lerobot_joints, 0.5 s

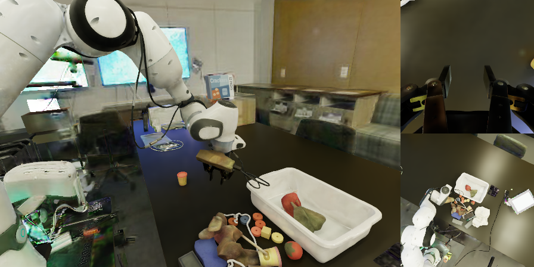R joints 17 44 -1 -103 27 147 -48, 611 215 110, -3 25 -97, -66 72 21, 45. Camera 290 -446 557, 35 88 -31, 92 -38 -6
{"j1.pos": 17.2, "j2.pos": 43.9, "j3.pos": -0.8, "j4.pos": -103.3, "j5.pos": 27.2, "j6.pos": 146.7, "j7.pos": -47.7, "grip.pos": 51}

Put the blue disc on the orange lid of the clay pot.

{"j1.pos": 27.9, "j2.pos": 45.3, "j3.pos": -13.6, "j4.pos": -109.2, "j5.pos": 25.1, "j6.pos": 160.1, "j7.pos": -26.9, "grip.pos": 50}
